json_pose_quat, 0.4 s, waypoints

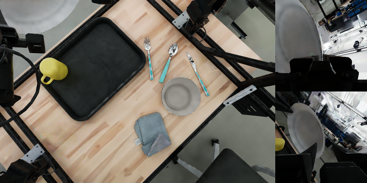R 235 -144 417, 88 45 -15, 44 -65 62, 40. L 262 76 395, 85 -51 -10, 49 72 48, 6. Camera -116 -11 701, 10 -7 -99, -68 -73 -1
{"right": {"position": [0.235, -0.144, 0.417], "rotation": [0.065, 0.637, 0.412, 0.648], "gripper": 0.040}, "left": {"position": [0.262, 0.076, 0.395], "rotation": [0.669, 0.372, 0.643, -0.012], "gripper": 0.006}}

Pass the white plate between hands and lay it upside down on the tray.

{"right": {"position": [0.248, -0.138, 0.416], "rotation": [0.065, 0.637, 0.415, 0.647], "gripper": 0.036}, "left": {"position": [0.261, 0.076, 0.395], "rotation": [0.668, 0.374, 0.644, -0.016], "gripper": 0.000}}
